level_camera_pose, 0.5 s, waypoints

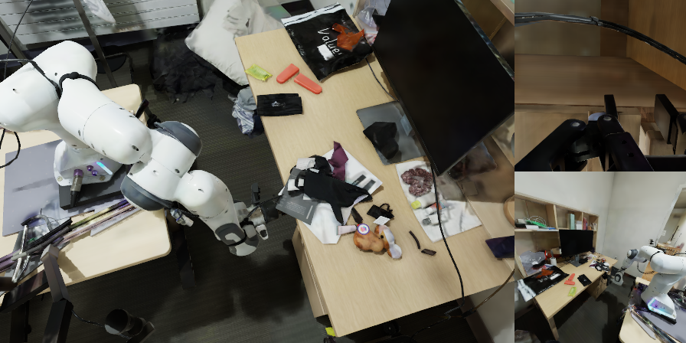R 170 1131 463, 93 1 37, 0 -100 2, 35. Camera 1024, 0 89 45, 100 0 0
R543783366593501537500400502035

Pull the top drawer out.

R543784365593502536502400500000
